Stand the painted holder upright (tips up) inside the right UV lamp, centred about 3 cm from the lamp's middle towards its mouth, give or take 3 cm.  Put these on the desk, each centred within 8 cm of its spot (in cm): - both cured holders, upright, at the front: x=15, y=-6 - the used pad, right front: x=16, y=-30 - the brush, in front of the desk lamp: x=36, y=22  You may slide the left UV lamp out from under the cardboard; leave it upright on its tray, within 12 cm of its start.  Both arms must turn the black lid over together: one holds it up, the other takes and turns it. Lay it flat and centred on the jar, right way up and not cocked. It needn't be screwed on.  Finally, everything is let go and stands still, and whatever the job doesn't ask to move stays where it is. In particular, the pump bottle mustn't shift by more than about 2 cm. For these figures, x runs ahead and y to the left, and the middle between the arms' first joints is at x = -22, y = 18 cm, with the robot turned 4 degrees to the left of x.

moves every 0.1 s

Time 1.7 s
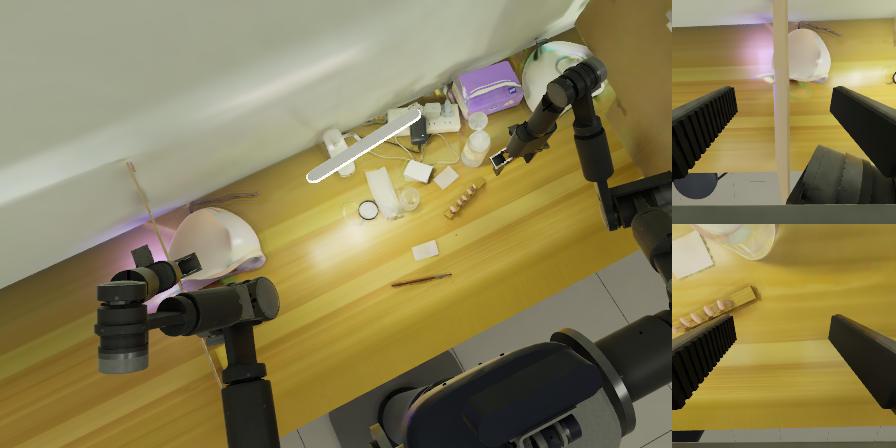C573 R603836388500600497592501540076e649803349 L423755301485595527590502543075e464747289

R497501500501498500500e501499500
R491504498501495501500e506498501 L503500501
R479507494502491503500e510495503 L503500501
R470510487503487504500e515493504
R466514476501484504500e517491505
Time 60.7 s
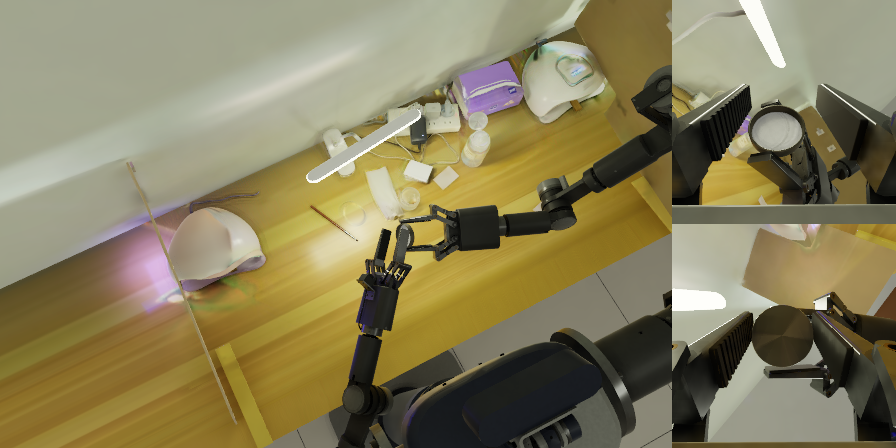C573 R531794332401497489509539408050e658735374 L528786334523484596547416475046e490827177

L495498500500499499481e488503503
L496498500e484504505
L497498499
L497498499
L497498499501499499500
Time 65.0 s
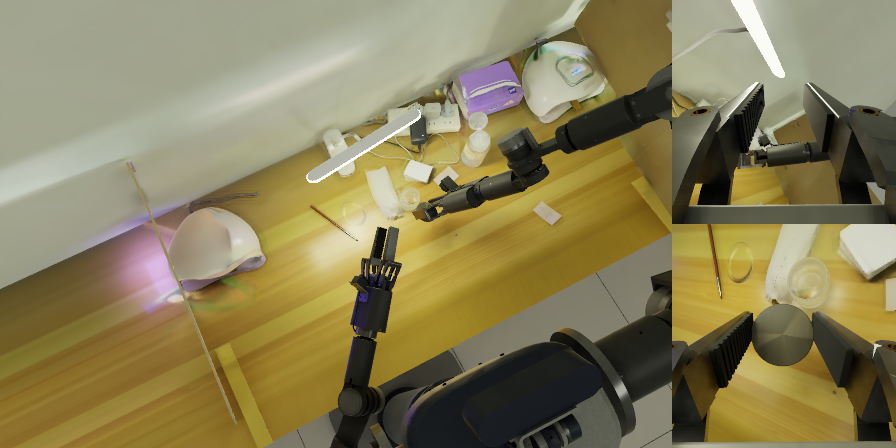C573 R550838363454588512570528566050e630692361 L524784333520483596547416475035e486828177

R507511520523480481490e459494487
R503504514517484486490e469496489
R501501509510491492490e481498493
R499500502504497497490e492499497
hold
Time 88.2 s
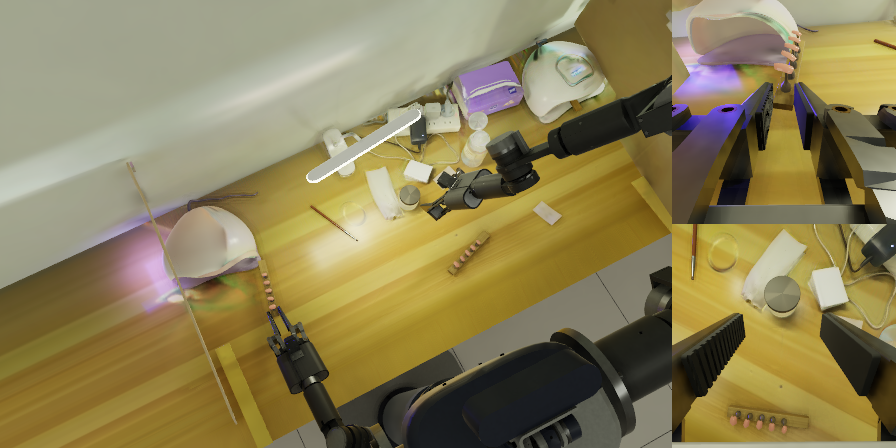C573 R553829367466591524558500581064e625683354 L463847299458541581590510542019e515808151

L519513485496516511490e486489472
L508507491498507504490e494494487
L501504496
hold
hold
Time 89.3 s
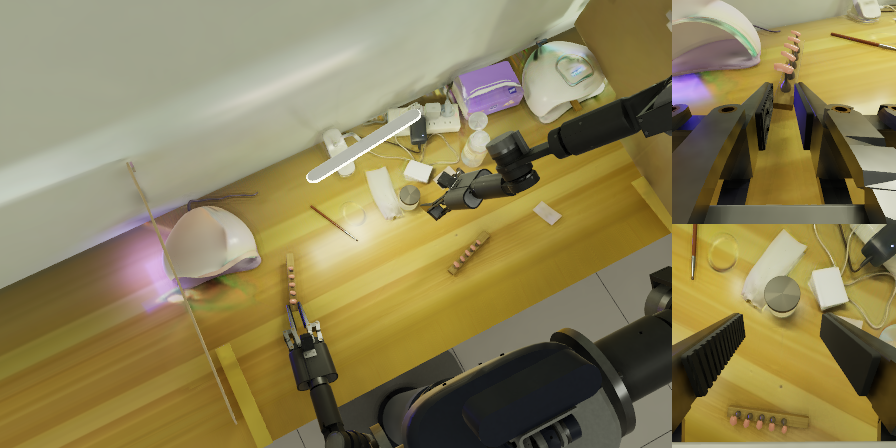C573 R553829367466591524558500581064e625683354 L475848306471539588596509527018e509811151

L542487544506510493490e481524528
L551486547505513493490e479526534
L560484548505515493490e476526539
L565483546505516494490e474525542
L570484541504518496490e472522545
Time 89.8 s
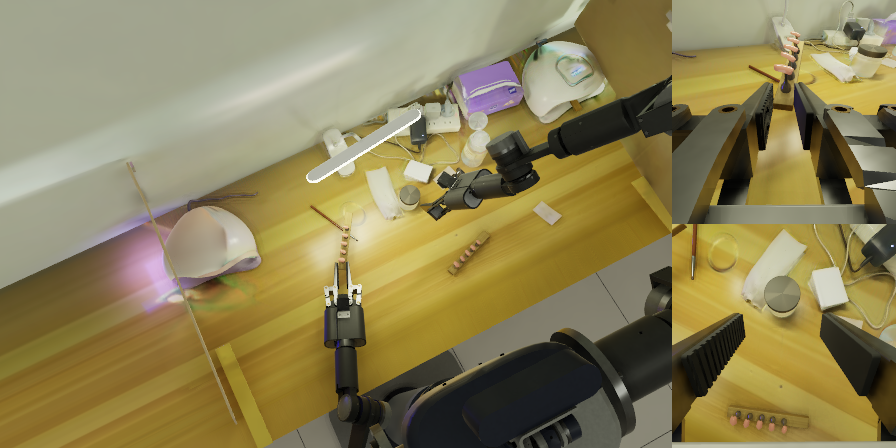C573 R553829367466591524558500581064e625683354 L505843330500534594600495502018e497823169

L574487535502520498490e471520548
L573491527501521499490e471516548
L570495519501521500490e471512548
L565500511500520502490e471508546
L558505505499519504490e473505545
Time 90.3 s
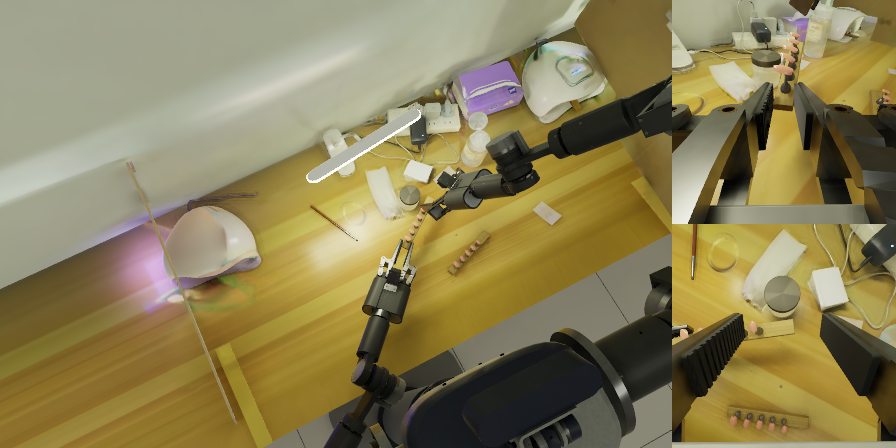C573 R553829367466591524558500581064e625683354 L543842341535534587593493465018e482830192

L551509501498518506490e475502543
L541512498498515506490e479499538
L532512497499513505490e481498532
L524513495499511505490e484497525
L515510496499508504490e489497519
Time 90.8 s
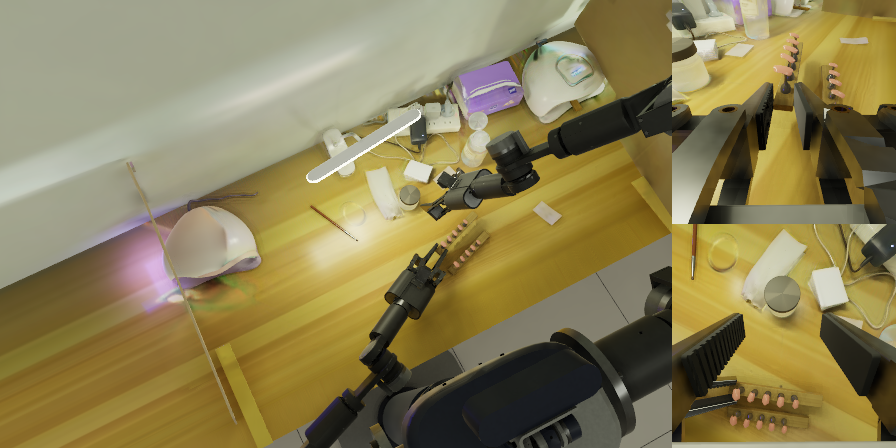C573 R553829367466591524558500581064e625683354 L562848339553541574582499443018e472830209

L508506498499504502490e493498511
L502502500e497499505
hold
hold
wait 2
L501505502
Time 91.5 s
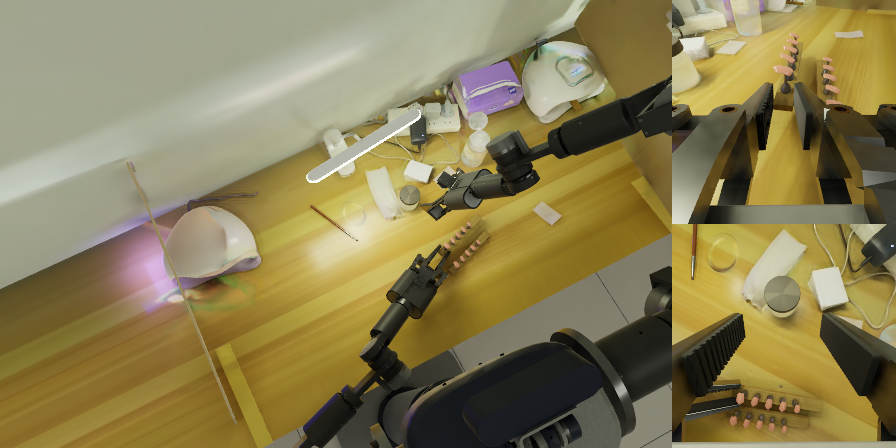C573 R553829367466591524558500581064e625683354 L563850339554543573580500441018e471829211

L503511504
L503513505
L502509503
L501504501500500501514
L500501500500500501507e494499505
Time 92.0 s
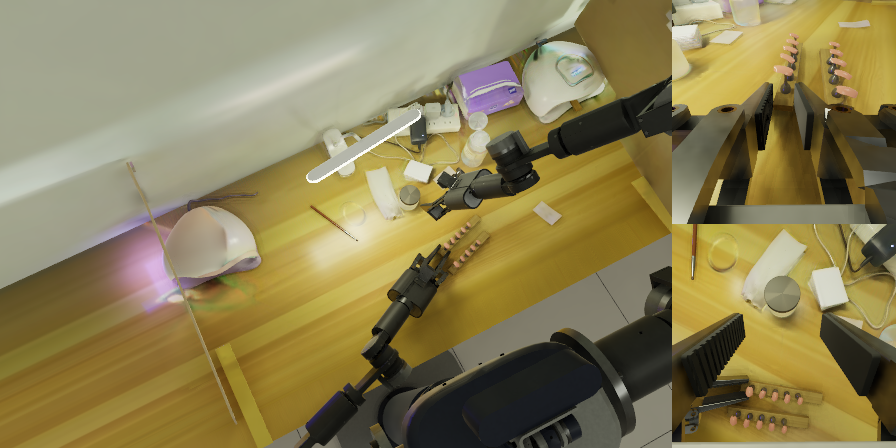C573 R553829367466591524558500581064e625683354 L564854340554543573581500441022e471829212

L500499499500500500511e492499505
L498500499500501500505
L495481495500500500511
L492462491501500500509
L488454484501500499528
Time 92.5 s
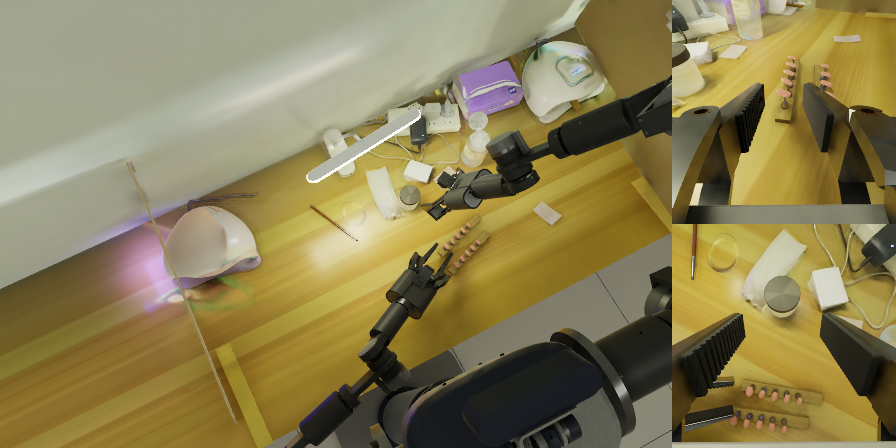C573 R553829367466591524558500581064e625683354 L562844337553543573581500441038e467829213

L483453478501500500524
L490473486500500500516
L497493497
hold
hold
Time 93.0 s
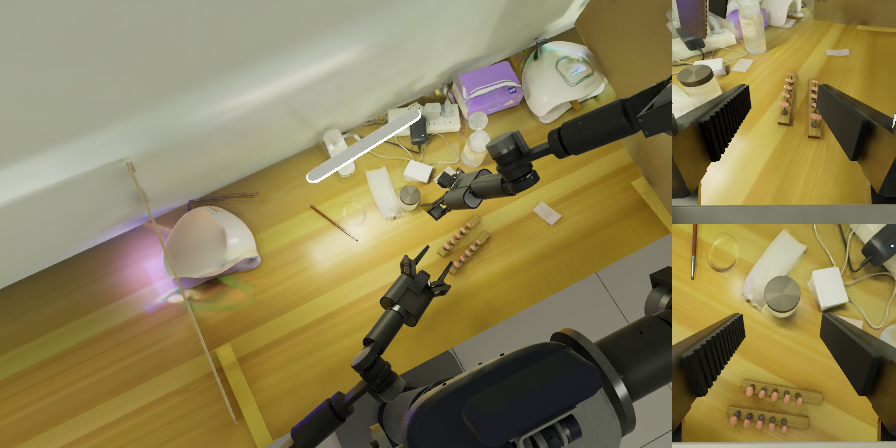C573 R553829367466591524558500581064e625683354 L558835332553543573581500441057e464829212

hold
hold
hold
hold
hold
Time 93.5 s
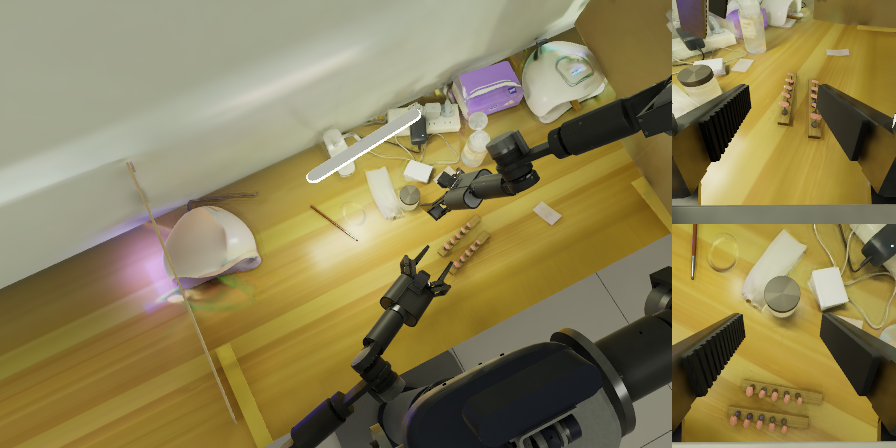C573 R553829367466591524558500581064e625683354 L558835332553543573581500441057e464829212

hold
hold
hold
hold
hold
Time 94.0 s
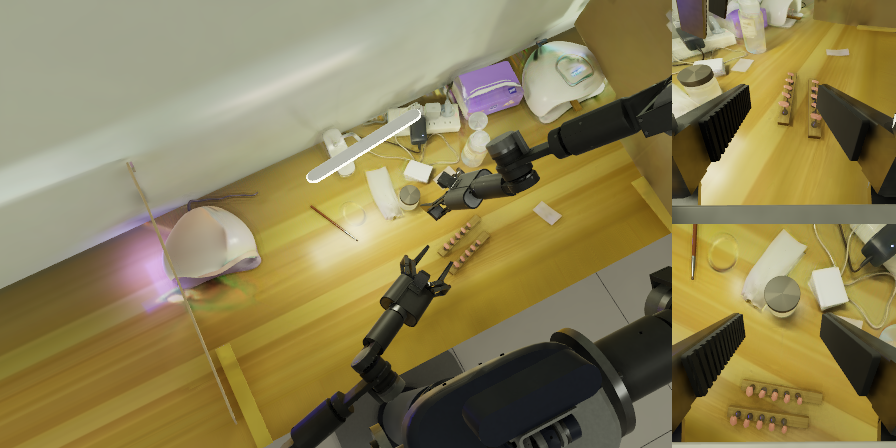C573 R553829367466591524558500581064e625683354 L558835332553543573581500441057e464829212

done
